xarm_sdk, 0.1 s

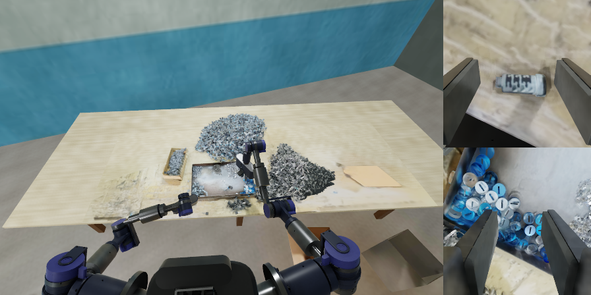R 634 -230 119, 1 0 -100, 85 53 1, 28. L 480 165 28, 23 13 -96, 44 -90 -2, 50. Camera -100 -60 1252, 67 -2 -75, -6 -100 -2
right.set_servo_cartesian([634.2, -230.5, 119.0, 179.5, 0.1, 122.1])
right.set_gripper_position(269)
left.set_servo_cartesian([479.8, 165.2, 27.6, -178.9, -15.4, 26.1])
left.set_gripper_position(475)

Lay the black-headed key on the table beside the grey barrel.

right.set_servo_cartesian([634.7, -227.8, 119.8, 179.5, -0.2, 122.6])
right.set_gripper_position(260)
left.set_servo_cartesian([479.8, 164.6, 36.3, -178.9, -15.3, 26.1])
left.set_gripper_position(467)
